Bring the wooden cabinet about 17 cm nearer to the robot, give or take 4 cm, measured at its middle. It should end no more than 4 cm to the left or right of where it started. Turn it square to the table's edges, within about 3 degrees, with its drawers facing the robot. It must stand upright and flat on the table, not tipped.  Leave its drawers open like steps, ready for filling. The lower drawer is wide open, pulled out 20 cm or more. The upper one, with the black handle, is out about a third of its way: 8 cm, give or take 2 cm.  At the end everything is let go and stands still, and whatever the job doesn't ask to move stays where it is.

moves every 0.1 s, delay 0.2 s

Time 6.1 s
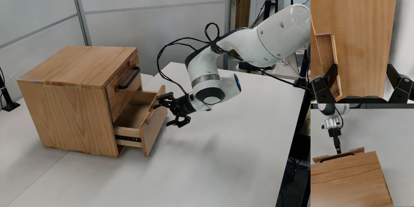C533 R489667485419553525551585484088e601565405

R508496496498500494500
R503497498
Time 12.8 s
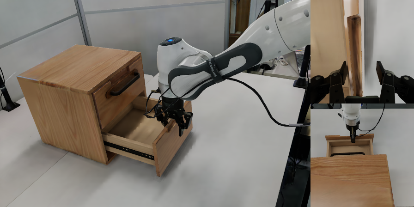C533 R504663454497600502588503452054e606561396

R505501504500500500460
R504499500500500500466
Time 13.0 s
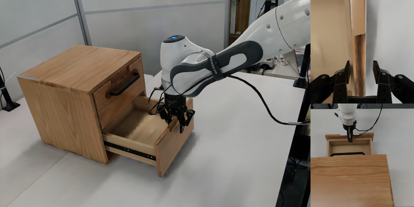C533 R505663457497600502588504452034e606561397

R505497498500500500473
R505496498500500500473
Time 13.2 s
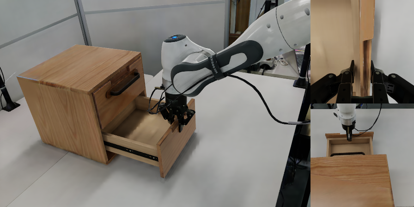C533 R506663457497600502588504453028e607561397

R505495498500500499473
R505494498
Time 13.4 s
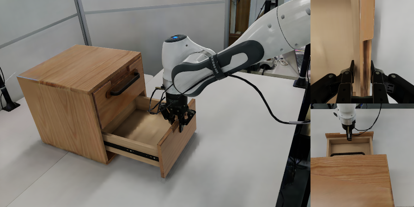C533 R506663457497600502588504453028e607561397

R506493498
R507492497
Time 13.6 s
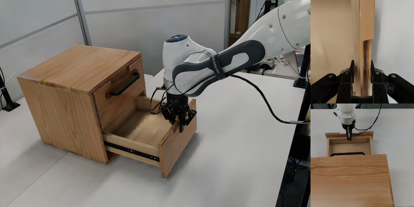C533 R507663456497600502588504453028e608561396

R508492497
R510492496
R511492495
R512492494
R513492493
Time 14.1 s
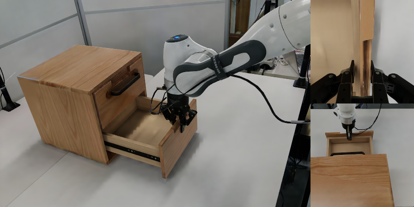C533 R507663456497600502588504453028e608560396

R514493492
R515494492
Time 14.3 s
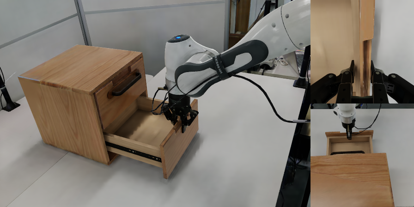C533 R509663455497600502588504453028e610560395

R516496491
R516497491
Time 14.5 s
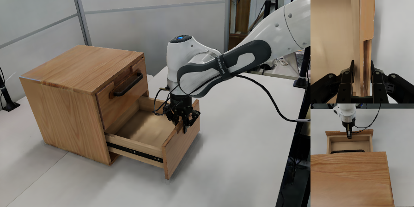C533 R511663454497600502588504453028e611559395

R516499490500501499514
R516500490499501499507
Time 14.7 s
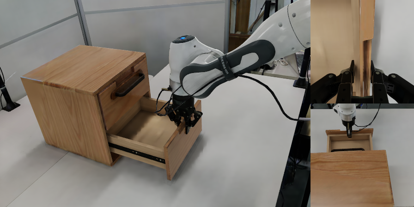C533 R512663453496600502588504453028e613559394

R516500491499501499506
R516499491
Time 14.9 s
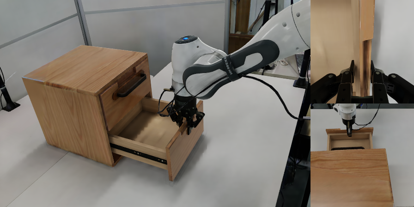C533 R514663452496600502588505452031e614558393

R519499489
R520499488
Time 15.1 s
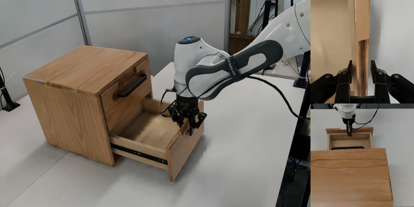C533 R515663451495600503587506452034e616558392

R500500500500500500500
R500500500
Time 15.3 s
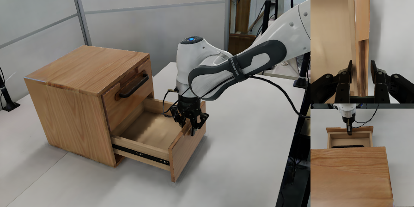C533 R516663451495600502587506452034e618558392

hold
hold
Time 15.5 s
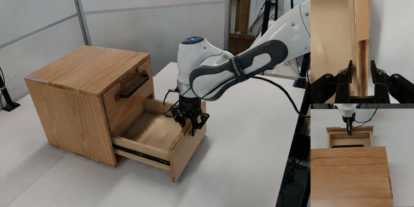C533 R516663450495600502587506452034e618558392

R502499499500500499500
R504499498499500497500
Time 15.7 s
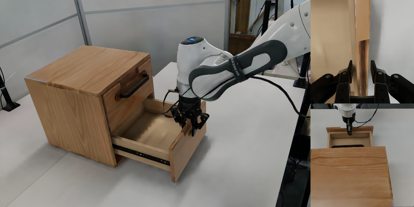C533 R516663450495600502587506452034e617558392

R506499497
R508499496
R509500496
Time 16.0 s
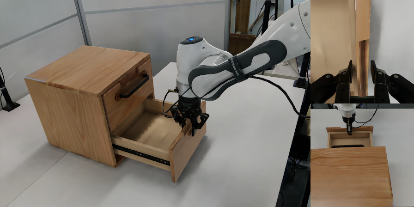C533 R516663450496600502587505452034e617558392

R511500495
R513499493
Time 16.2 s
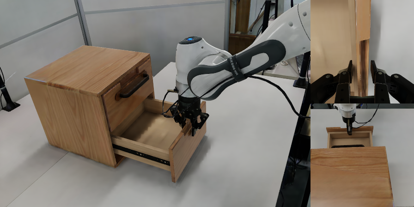C533 R516663450496600502587504452034e617558392

R515499492
R517499490
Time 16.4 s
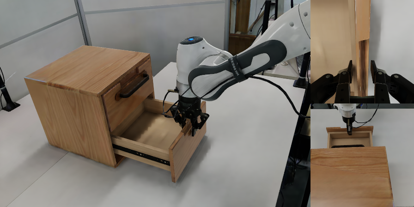C533 R516663450495600502587505452034e617558392

R518500490
R518500490
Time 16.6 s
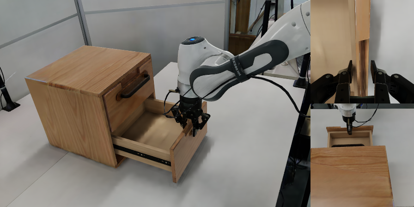C533 R517663450495600502587505452034e619557391

R518500490
R519500490
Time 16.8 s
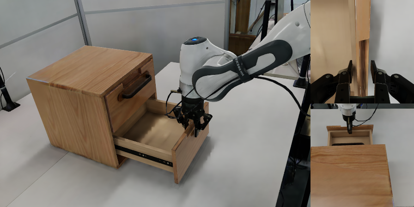C533 R519663449495600502587505452034e620557391

R519500489
R500500500500500500500
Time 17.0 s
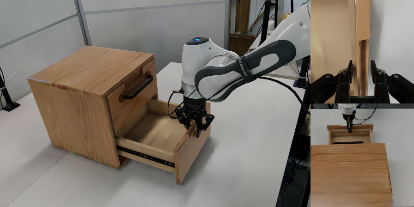C533 R520663448495600502587505452034e622557390

hold
R495500503
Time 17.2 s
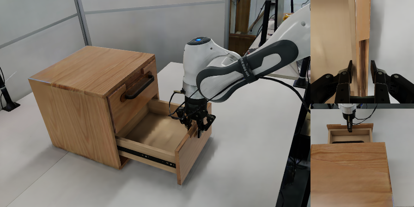C533 R521663447495600502587506452034e622557390

R495500503
R497500502
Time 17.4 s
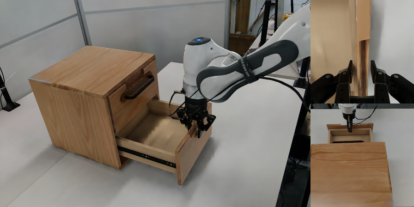C533 R521663447495600502587505452034e622557390

R502500499499500499500
R505499498499500498500
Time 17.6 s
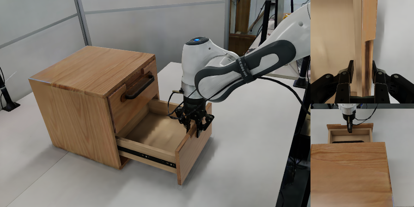C533 R520663448495600502587505452034e621557390

R505498498
R504498498
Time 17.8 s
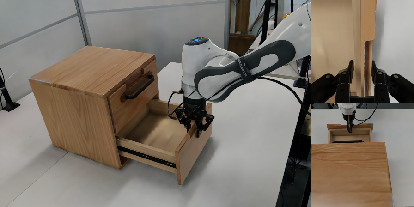C533 R521663448496600502587504451034e621557390

R505500498
R506501497
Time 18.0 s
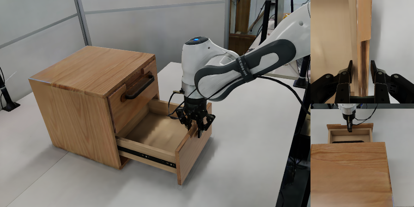C533 R521663447497600501587503451034e621557390

R509501496
R511500495
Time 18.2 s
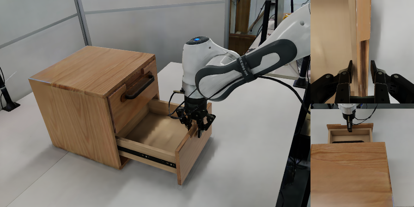C533 R521662447496600502587504451034e622557390

R514500493
R517500491
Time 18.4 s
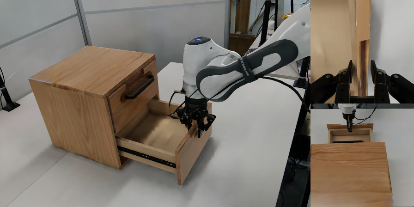C533 R521663447495600502587505452034e623557390

R519500489
R519501489
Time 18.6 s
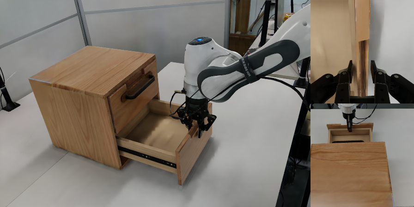C533 R522662447495600502587506452034e624557389

R519501489
R500500500500500500500
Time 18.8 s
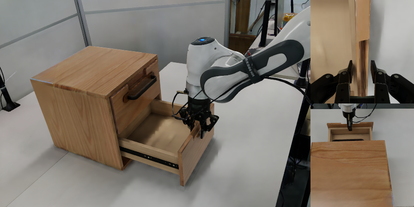C533 R523662446495600502587506452034e625556388

R500500500
R494500504
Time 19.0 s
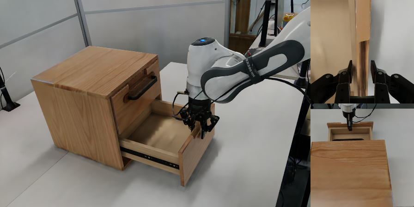C533 R524663446495600502587506452034e625556388

R495501503
R497500502
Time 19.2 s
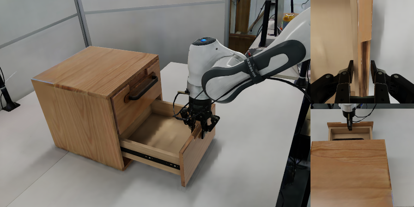C533 R524663446495600502587506452034e625556388

R501500499500500499500
R504500498499500497500
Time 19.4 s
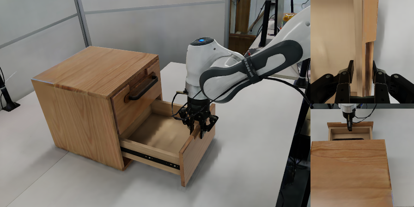C533 R523663446495600502587505452034e624556389

R505500497
R504499499
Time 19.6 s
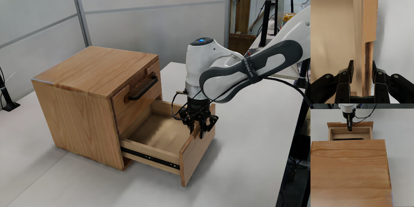C533 R523663446496600502587504452034e624556389

R504500499
R505500498
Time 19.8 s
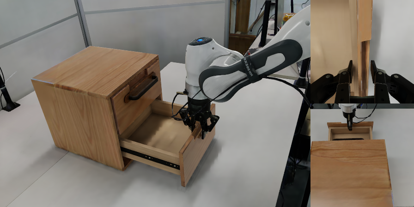C533 R524663445498600501587503452034e624556389

R507500497
R509500495
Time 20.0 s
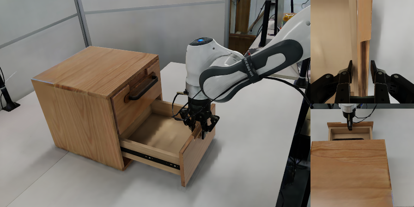C533 R524663445497600501587503452034e625556389

R512500493
R515500491
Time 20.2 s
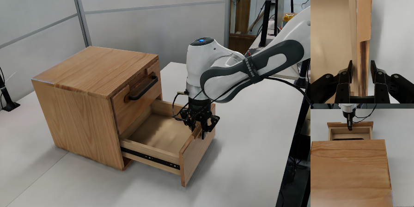C533 R524663445496600502587504452034e625556388

R518500490
R519500489
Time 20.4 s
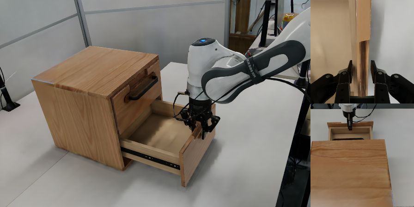C533 R525663445496600502587505452034e626556388

R518500490499501498500
R518500490
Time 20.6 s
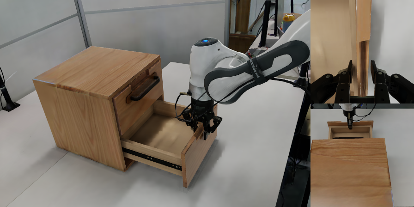C533 R526663444495600502587505452034e628556387

R518500490
R518501490
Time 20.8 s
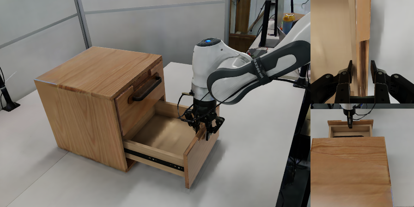C533 R528663443495600502587505451034e630556386

R518501489
R518501490
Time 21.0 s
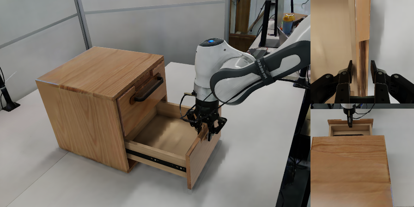C533 R530662442495600502587505451034e631556385

R518501490
R500500500500500500500
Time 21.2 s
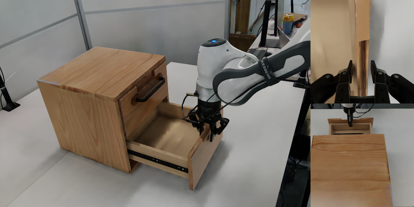C533 R531662441495600502587505451034e633556385

R500500500
R494500504
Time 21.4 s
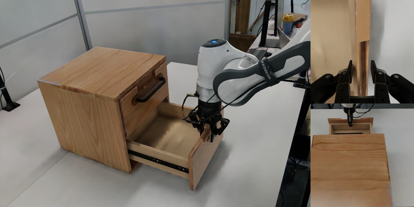C533 R531663441495600502587505451034e633556385

R495501503
R499500501500500498500
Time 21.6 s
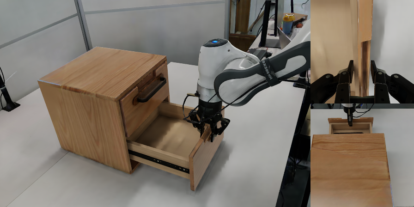C533 R531663441495600502587505451034e633556384

R504500498499500497500
R505500498
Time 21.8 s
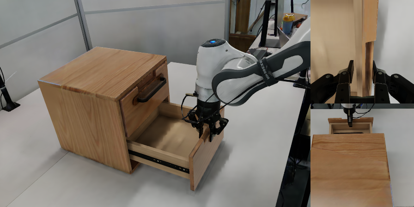C533 R530663441495600502587505451034e632556385

R504499499
R504500498
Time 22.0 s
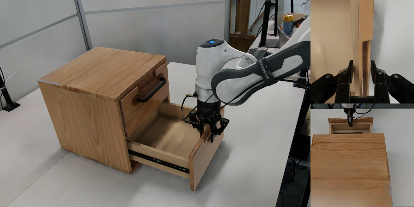C533 R531663441497600501587503451034e632556385

R505500497
R507500496
